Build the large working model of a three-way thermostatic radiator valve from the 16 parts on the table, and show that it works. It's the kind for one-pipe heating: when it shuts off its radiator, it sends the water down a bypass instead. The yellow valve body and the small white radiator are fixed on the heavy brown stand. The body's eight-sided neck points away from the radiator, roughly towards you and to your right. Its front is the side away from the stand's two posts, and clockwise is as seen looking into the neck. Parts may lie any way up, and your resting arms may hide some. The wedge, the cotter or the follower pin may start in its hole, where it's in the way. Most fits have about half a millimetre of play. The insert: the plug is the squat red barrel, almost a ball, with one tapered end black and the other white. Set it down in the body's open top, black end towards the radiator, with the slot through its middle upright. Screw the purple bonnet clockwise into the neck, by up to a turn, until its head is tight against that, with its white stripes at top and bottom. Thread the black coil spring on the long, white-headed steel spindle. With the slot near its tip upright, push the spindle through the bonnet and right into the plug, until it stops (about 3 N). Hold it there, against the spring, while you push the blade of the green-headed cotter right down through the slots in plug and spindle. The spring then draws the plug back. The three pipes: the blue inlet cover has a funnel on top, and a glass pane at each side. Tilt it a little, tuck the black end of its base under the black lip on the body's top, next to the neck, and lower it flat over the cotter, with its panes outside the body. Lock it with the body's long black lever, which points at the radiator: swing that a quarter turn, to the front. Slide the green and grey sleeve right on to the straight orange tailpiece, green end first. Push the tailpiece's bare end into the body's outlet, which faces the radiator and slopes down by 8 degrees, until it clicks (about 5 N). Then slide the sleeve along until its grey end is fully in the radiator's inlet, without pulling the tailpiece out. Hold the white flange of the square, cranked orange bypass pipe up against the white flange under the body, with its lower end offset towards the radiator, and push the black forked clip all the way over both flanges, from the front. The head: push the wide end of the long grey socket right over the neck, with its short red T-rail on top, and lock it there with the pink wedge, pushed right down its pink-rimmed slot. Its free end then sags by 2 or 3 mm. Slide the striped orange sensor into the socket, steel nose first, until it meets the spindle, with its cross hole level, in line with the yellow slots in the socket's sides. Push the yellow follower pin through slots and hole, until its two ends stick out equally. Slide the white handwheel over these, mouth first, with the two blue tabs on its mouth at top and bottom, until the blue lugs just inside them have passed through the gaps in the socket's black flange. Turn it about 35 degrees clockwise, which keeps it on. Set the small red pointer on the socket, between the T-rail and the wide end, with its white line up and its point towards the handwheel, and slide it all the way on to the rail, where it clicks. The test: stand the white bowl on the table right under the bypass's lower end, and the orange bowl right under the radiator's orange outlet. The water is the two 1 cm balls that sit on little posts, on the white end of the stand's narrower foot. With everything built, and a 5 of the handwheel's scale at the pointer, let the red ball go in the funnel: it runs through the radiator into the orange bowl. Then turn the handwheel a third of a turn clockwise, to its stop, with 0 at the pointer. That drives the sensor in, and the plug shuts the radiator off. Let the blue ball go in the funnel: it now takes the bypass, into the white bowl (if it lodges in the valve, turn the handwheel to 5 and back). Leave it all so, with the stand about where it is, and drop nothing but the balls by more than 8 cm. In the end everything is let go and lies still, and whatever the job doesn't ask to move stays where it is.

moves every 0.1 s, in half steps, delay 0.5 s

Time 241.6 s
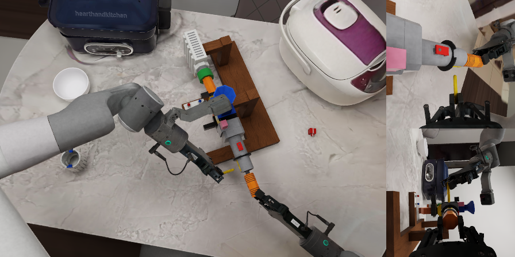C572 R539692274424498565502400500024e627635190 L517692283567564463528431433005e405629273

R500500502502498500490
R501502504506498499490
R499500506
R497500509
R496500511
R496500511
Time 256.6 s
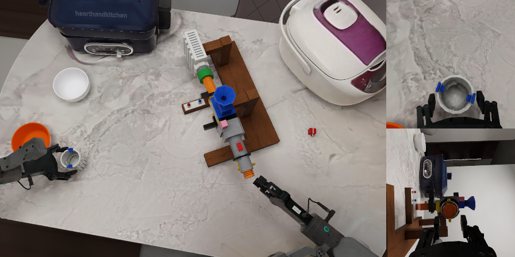C572 R541692281424497564502400498034e627638193 L410725297563571533546501411069e375638209

L506510501
L504510501
L502508502500500500460
L502502502500500500460
L500502500498500500460
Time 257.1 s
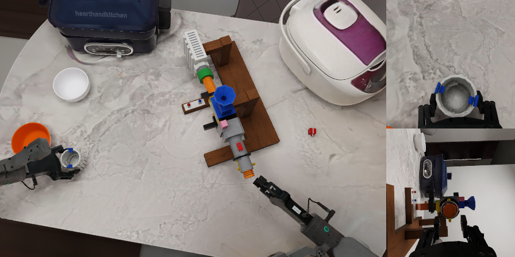C572 R541692281424497564502400498034e627638193 L411728298562571534547501412063e375638211

L500502498498500500460
L500502498500500502460
hold
hold
hold
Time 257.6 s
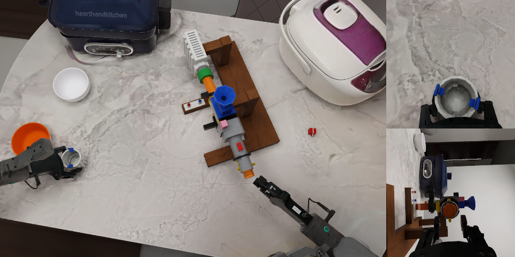C572 R541692281424497564502400498034e627638193 L412729299563570534547501412057e375638212

hold
R514510498488504504533 L502480498
R528520497477506506533 L506458497498500500490
R529542493455508509523 L550446498497504494490
R525558492442510516506 L594446495494506491490
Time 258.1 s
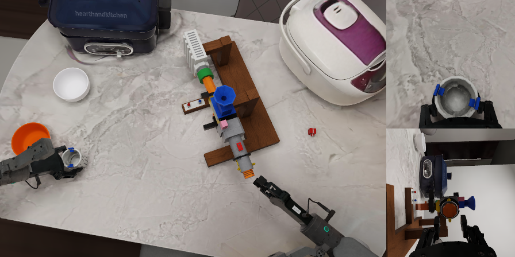C572 R541692281424497564502400498034e627638193 L412729299562570534547501411057e375638212

R505560481439506522500 L619456486492508489490
R490556475439504524500 L619464486492508491490
R473548472440502528500 L623470486492510491490
R460540468443500534500 L625470486492512489490
R448528470448498539500 L623472484492510489490
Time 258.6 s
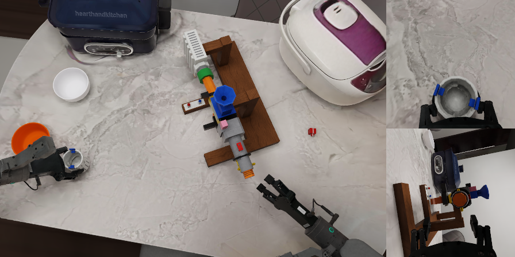C572 R546700280427511567511405527066e627636191 L421722296564571528545495411057e375638209

R445522473448498541500 L623472484490510491490
R440512477453498546500 L625472482490510491490
R439504484455500550500 L625472482490510491490
R444496493460500551500 L622472480490510491490
R450490502462502555500 L622472480492512489490
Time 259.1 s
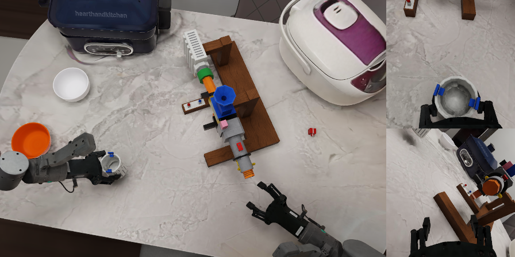C572 R540711273423524560533434568066e627638192 L448717292570569518539484409057e375638214

R465490512469506558500e482570525 L622472480492512489490
R478490516473510559500e477576520 L622474478490510491490e532532584
R491500518481512548500 L624474476489510492490e538544583
R490506516489508532500 L626474475488510488490
R496506511494504515500 L596480482492508491490
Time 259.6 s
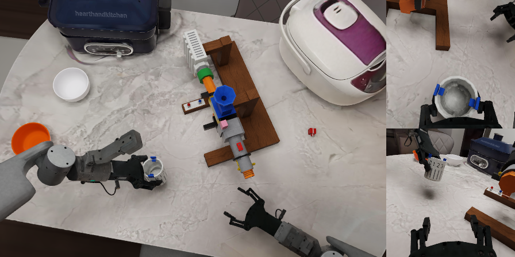C572 R526712270415510552551487585066e626650201 L478711287576565507532472409057e377639231

R498504502 L569484489495506495490
L534490496
L514492500
L503494504
L503494504
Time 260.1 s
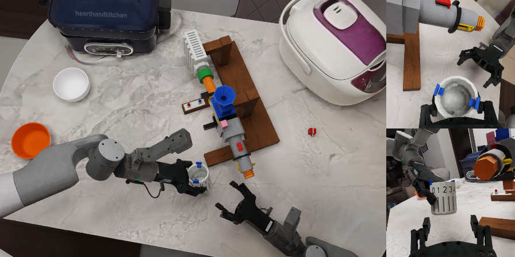C572 R521710274421485559555524580066e622664206 L510706281581559494522461411057e386645251

L503494504
L503494504
L502496502
hold
hold
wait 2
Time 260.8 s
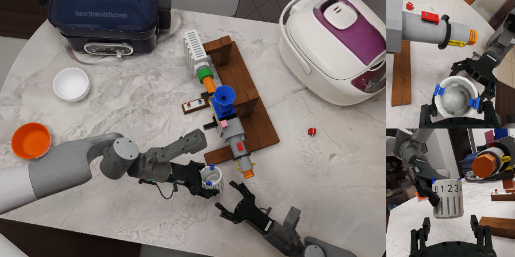C572 R521711274421485559555524580066e621665207 L514705280581558492520459411057e389646257

R483496509
R472496517502498502500
R469492519
R477494520
R482494515
R486494512
R489494510e495512495
R489494510502500500495e495514493
R489496508500500502495
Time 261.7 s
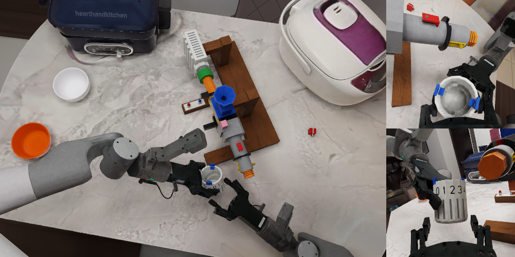C572 R517710277420484558554525581066e620668209 L514704280581558492520459411057e389646257

R491496506
R493498505
R493498507
R495498507502500498460
R499498504502500498460
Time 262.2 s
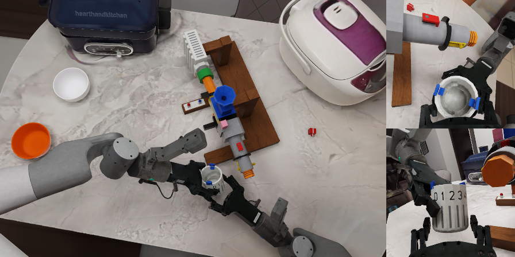C572 R514710279420484558554524581064e619670209 L514704280581558492520459411057e389646257

R498496500502498500460
R498496500502498500460
R498496500502500500460
R498496500
hold
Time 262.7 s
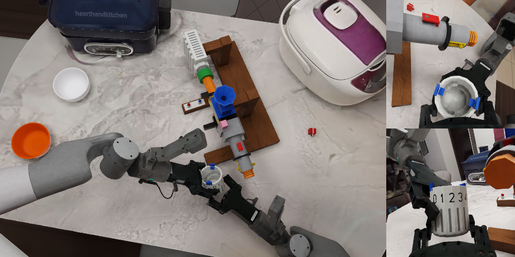C572 R512710280421484558554524580057e618671210 L514704280581558492520460411057e389646257

hold
hold
hold
hold
L500500500500500500514
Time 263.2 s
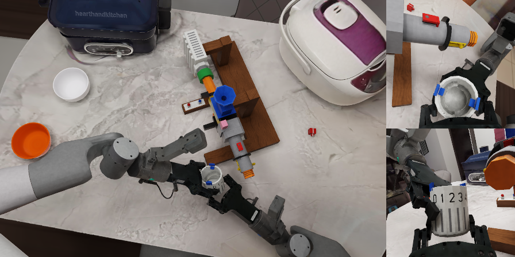C572 R512710281420484558554524581057e618671210 L514704281581558492520460411057e389646257

L500500500500500500509
L500500500500500500508
hold
hold
hold
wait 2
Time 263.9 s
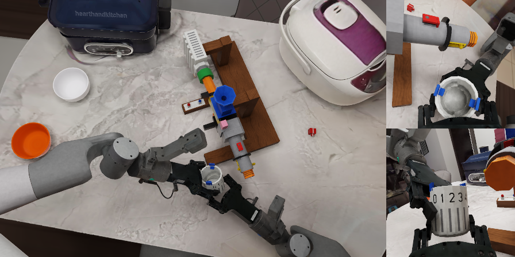C572 R512709281420484558554524581057e618671210 L514704281581558492520460411065e389646256

L484490503
L466478504
L457472509
R502504502 L457472509
R502504502 L475484508
R502504500 L489494506
L496500503
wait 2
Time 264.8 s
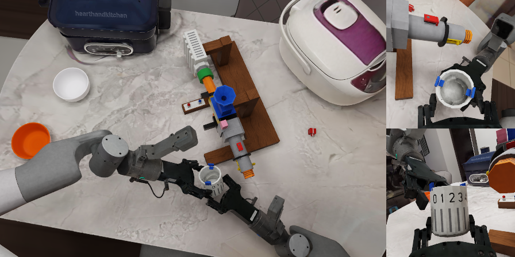C572 R512709280420483558554524581057e618671210 L507699280582557491519459411065e386644252

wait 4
L483496509
L464492516503498504500
L427510548510494513500
L401526573515492518500
L390528581515488520462
L391522575513490518462
L392518570513492516473
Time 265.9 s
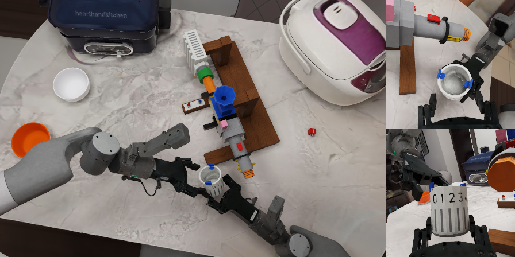C572 R512709280420483558554524581057e618671210 L504698282581558492520460411065e383642248

L392518570515492518491
L392516570515490518500
L394516570513490516500
L392518570513492516500e496510490
L392518570513492516500e499512494
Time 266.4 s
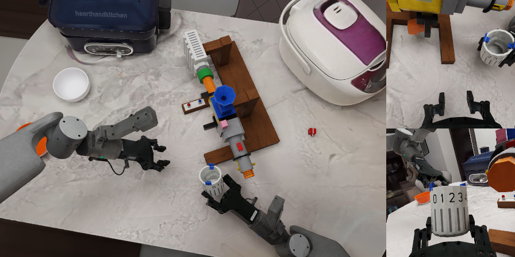C572 R512709280420483558554524581057e618671210 L479703299571570505530475408033e379640239

L393522566513490516500
L393522566513492516500
L393520566513492516500
L396520568513492516500
L396520568513492518500
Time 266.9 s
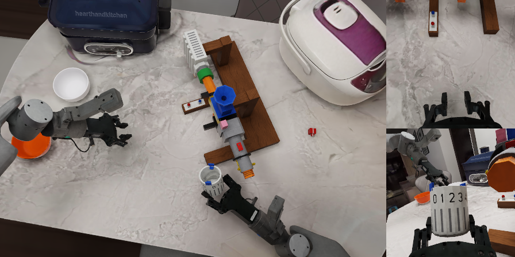C572 R512709280420483558554524581057e618671210 L451707317558579519539494408029e378639235

L396520568513492518500
L421514551510496513500
L445512537506496509500
L475508518
L495504505
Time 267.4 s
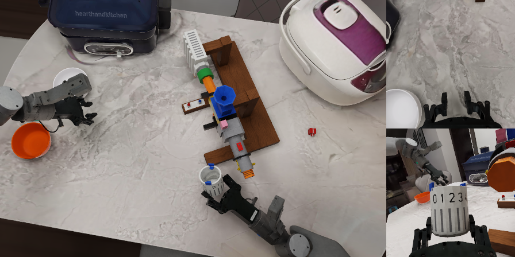C572 R512709280420483558554524581057e618671210 L423712334544584533545512411029e378640237

L504502499e500510498
L504502499
L506506497
L504506497
hold
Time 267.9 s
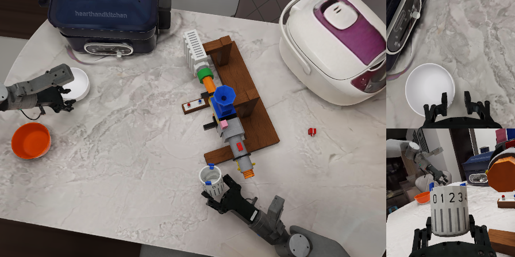C572 R512709280420483558554524581057e618671210 L407715344535585540547521414029e380641241

hold
hold
hold
hold
hold
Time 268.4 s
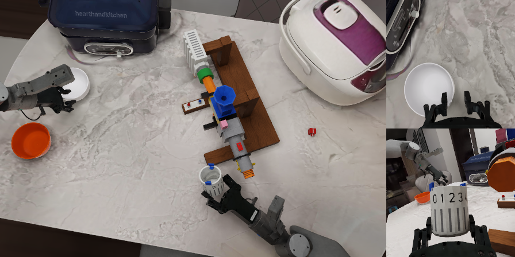C572 R512709280420483558554524581057e618671210 L407715344535585540547521414029e380642241

L501522508502502502500
L504538513
L503534508
L501528506500500502500
L499526508
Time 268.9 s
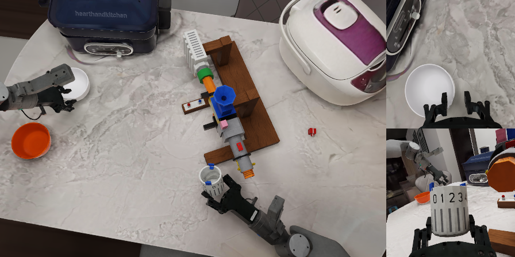C572 R512709280420483558554524581057e618671210 L408715344535585540547521414029e380643241

L503528506500500502500
L501522506
L501516504
L499514504500500502480
L499514504500500502480
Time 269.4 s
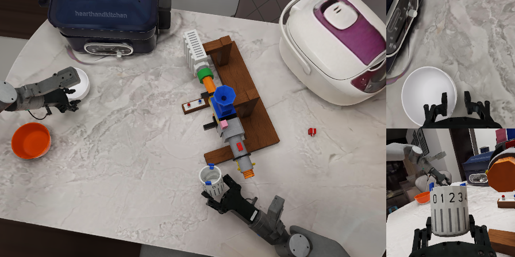C572 R512709280420483558554524581057e618671210 L409721347534584541545524414029e381644244

L500514502500500500487
L500512502
L500512502
L500508502500500500491
L498504500500500500491
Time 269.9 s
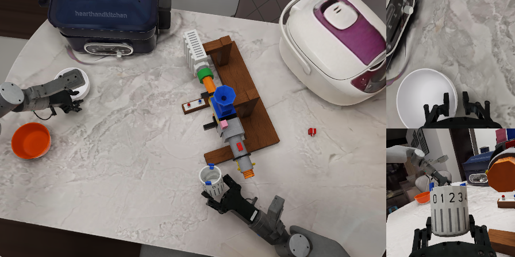C572 R512709280420483558554524581057e618671210 L409726348533585542545525414017e383646246

hold
hold
hold
hold
hold
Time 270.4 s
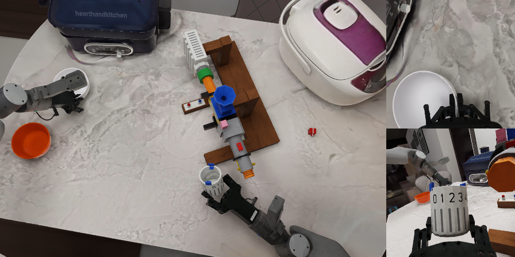C572 R512709280420483558554524581057e618671209 L410728349533585541545525414004e383647247

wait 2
R504496489491494495490 L502480500
R506492477482490489490 L504458499
R526478461467482483490 L538442486503526495496
R540468447456476479490 L571438474505550491496
R559454440453478483490 L591454463503556491496
R567444436448482490490 L601466461505556491496
R569454452446490495490 L608478454503556493496
R566464469445496499490 L605484450503554495496
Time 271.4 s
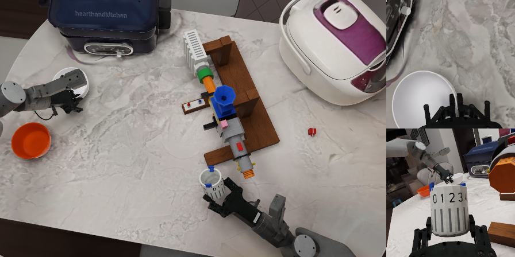C572 R513709277416494555551530581057e621664206 L411724347535585539542524412004e383646246

R555476489446500505490 L605488448501552496496
R546478507447504509490 L605494446502552498496
R537478516445506511490 L607502446502550500496e526518534
R532474521445508511490 L607506446500550502496e531520540
R524478524459506509490 L607516448500550502496
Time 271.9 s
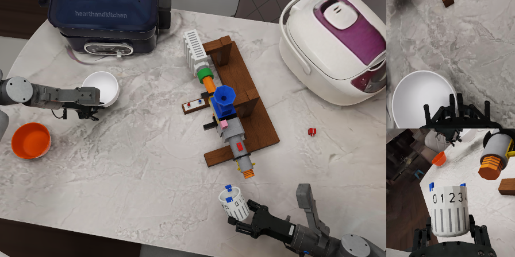C572 R530700261410527533542567561057e627635190 L437716334557581516492524403004e385645250

R516482526472504505490 L607520450501552504496
R507490515488502502490 L606528454499550506496
R501494506 L608532464499550508496
R500496502 L584526480499536508496e575496563
L563520492499524506496e562486547
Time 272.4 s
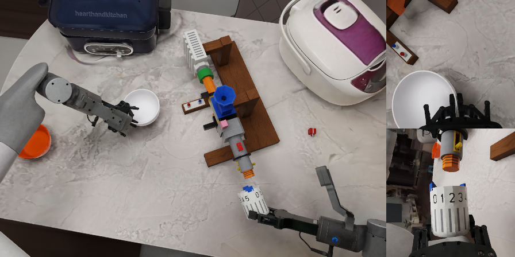C572 R539695264408532523537591520057e626630186 L463717321557581490451524417004e393648259

L525508504501510504496
L511500502
L499498504
L498496502
L498496502
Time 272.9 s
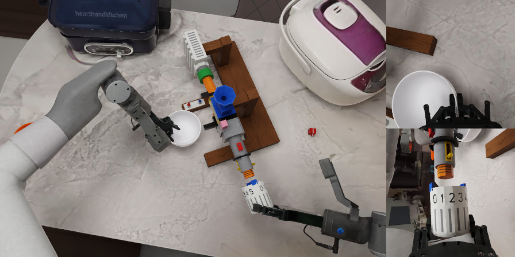C572 R540694265408533523536592514057e627631187 L484724313546584470424519438004e406651272

L500496502
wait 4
L511502504
L524504508
L532506509
L534506509e532480519
L543504513e543476525
L543502517
L539502514
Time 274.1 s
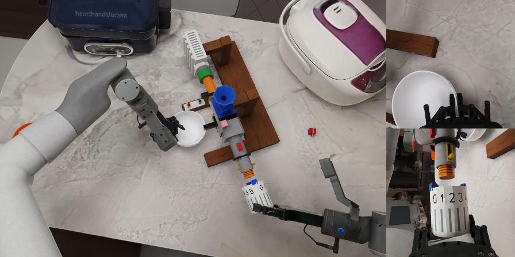C572 R540693266408533523536592515057e627631187 L488725314544584469422519440004e412650276

L530502511
L526502510e533486513
L525502506e531482513
L517502507
L515502508
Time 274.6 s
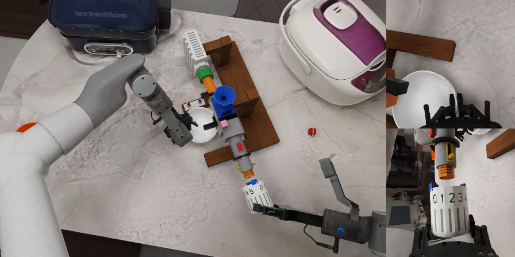C572 R540693266408532523536592515057e627631187 L498726317544584469422519440004e420647280

L515500506
L512502502
L510506500e519484507
L511508502e521482507
L505508505
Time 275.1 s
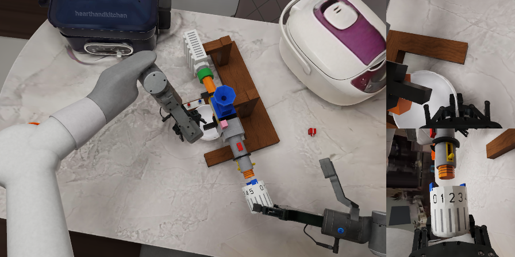C572 R540693266408532523536592515057e627631187 L502726319544584469422519440004e426645283

L504504501500500502522
L502502500500500502522
L500502500500500502518
L502504498500500500505
L502504498
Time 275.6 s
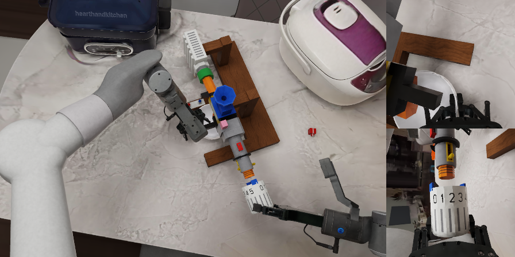C572 R540693266408532523536592515057e627631187 L505727320544584469422519440004e430644284

L500502498
hold
hold
hold
hold
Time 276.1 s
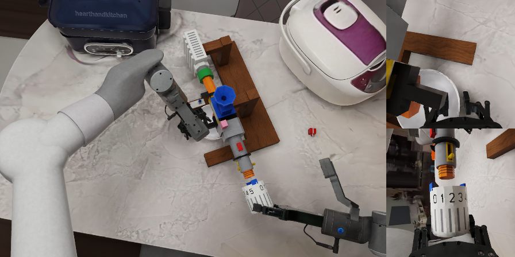C572 R540693266408532523536592515057e627631187 L506727320544584470423519440025e430643284

hold
R497498507
R494496511498502498490
R492498515
R492498515
R496500511
R498502511
R496502511
R496500513
R496500513
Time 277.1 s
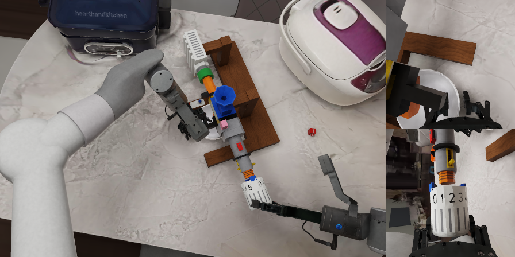C572 R538693268408533523537592513057e627633188 L506727320544584470423519440025e430643284

R496500513
R496500511
R499500506
hold
hold
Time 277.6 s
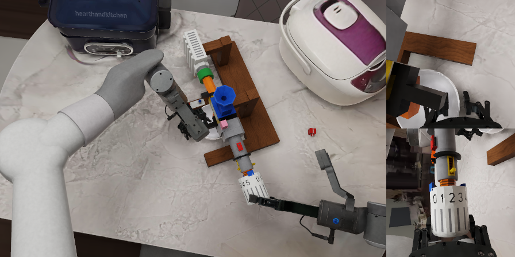C572 R537693271408533523537592513057e627635191 L506727320544584470423519440025e430643284

hold
R499500504
R497500509
R498500511
R498500512
R496500513
R496500511
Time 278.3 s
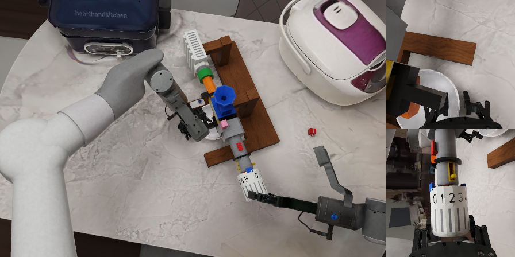C572 R537693273409533523537592513057e627636192 L506727320544584470423519440025e430643284

R496500511
R496500511
R497498507
hold
hold
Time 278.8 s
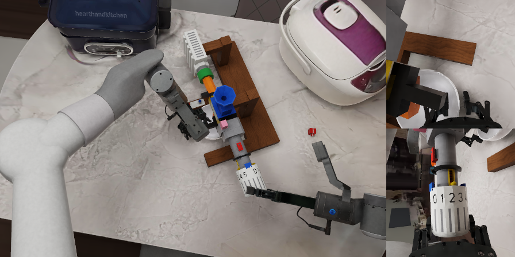C572 R536693276409533523537592513057e628638194 L506727320544584470423519440025e430643284

hold
hold
R497500509
R495500517
R491498520
